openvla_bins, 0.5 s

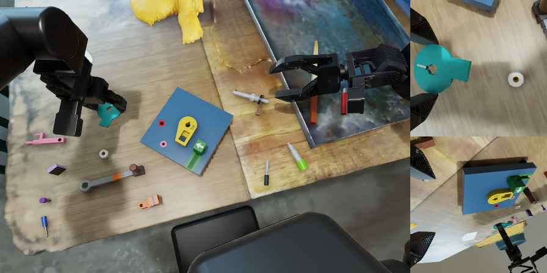R 186 -147 618, -87 4 49, -39 -65 -65, 77. L -292 -88 686, -3 20 98, -100 -9 -1, 73. Camera 709, 0 -32 -95

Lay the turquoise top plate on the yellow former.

128 128 128 128 128 128 191 128 121 108 128 128 128 78
